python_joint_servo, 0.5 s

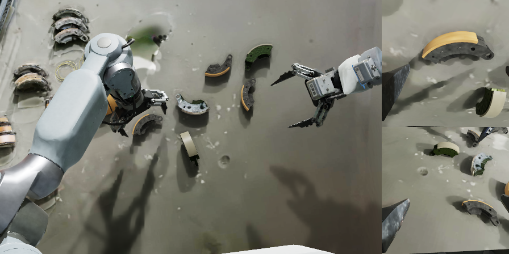R joints -22 42 -50 53 28 43 -61, 365 -212 122, -14 80 -59, 96 25 12, 101. L joints 32 -73 20 -57 -135 39 -80, 376 96 32, -31 -14 -94, 42 -91 0, 101. Camera 138 18 1331, 17 -2 -99, -13 -99 0
right.servo_j([-0.390, 0.726, -0.877, 0.931, 0.493, 0.754, -1.069])
right.gripper.move(0.101)
left.servo_j([0.555, -1.275, 0.345, -0.997, -2.355, 0.678, -1.389])
left.gripper.move(0.101)

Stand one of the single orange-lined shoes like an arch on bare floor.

left.servo_j([0.494, -1.268, 0.499, -0.919, -2.402, 0.660, -1.273])
